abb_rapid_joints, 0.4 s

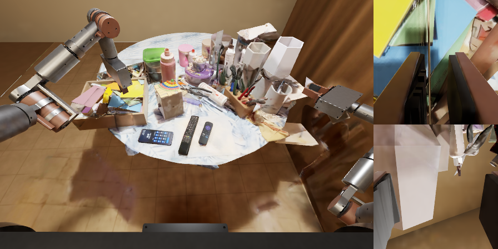R joints -89 73 151 -100 88 86 118, 676 -513 222, 81 57 -14, -57 82 0, 43. L joints -150 -80 129 -68 -43 112 2, 722 281 173, -1 1 -100, -75 -66 0, 11. Torso joints 491. Base. Head 0 54. Camera 153 1 662, 61 -1 -80, 0 -100 1
T_ROB_R: MoveAbsJ [-88.7,72.6,151.3,-99.6,88.1,85.8,117.8], vmax, fine, tool0;
T_ROB_R: g_MoveTo 42.9;
T_ROB_L: MoveAbsJ [-149.7,-80.1,129.4,-68.2,-43.1,111.8,2.3], vmax, fine, tool0;
T_ROB_L: g_MoveTo 10.5;
Set_torso [490.8];
Set_base [0.0,0.0,0.0];
Set_head [0.0,54.3];

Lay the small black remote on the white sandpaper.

T_ROB_R: g_MoveTo 41.2;
T_ROB_L: MoveAbsJ [-147.4,-76.6,124.2,-86.4,-46.9,125.3,-5.0], vmax, fine, tool0;
T_ROB_L: g_MoveTo 10.2;
Set_head [0.0,54.2];
